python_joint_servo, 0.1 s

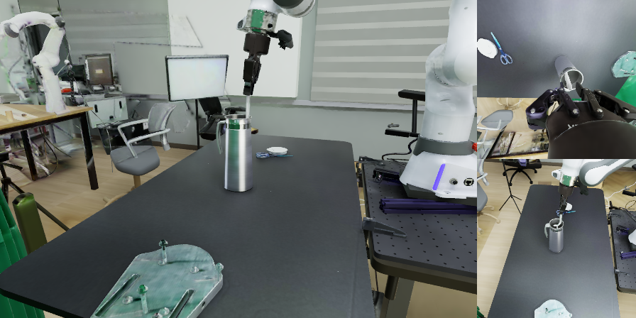R joints 3 -6 1 -130 8 133 -9, 544 58 306, 14 11 -98, -11 99 9, 37. Camera 260 917 391, 33 -89 -32, -94 -35 0
arm.servo_j([0.060, -0.108, 0.010, -2.263, 0.144, 2.330, -0.152])
arm.gripper.move(0.037)

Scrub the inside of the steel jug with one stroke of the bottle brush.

arm.servo_j([0.062, -0.095, 0.011, -2.279, 0.149, 2.360, -0.157])
arm.gripper.move(0.038)
